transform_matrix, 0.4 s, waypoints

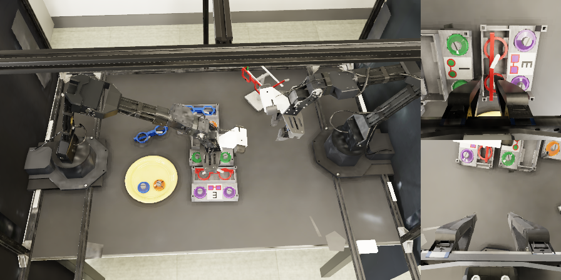R -31 -192 228, -5 35 -94, 99 10 -1, 51. L -58 -5 87, -2 -17 -98, -100 4 1, 17. Camera -628 38 1175, 52 -3 -86, -5 -100 0
right matrix: -0.095 0.994 -0.046 -0.031 0.932 0.105 0.346 -0.192 0.349 -0.010 -0.937 0.228; gripper: 0.051
left matrix: -0.035 -0.999 -0.017 -0.058 -0.984 0.037 -0.173 -0.005 0.173 0.010 -0.985 0.087; gripper: 0.017

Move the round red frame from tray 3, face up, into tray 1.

left matrix: -0.044 -0.999 -0.013 -0.063 -0.985 0.046 -0.165 -0.003 0.166 0.005 -0.986 0.052; gripper: 0.016
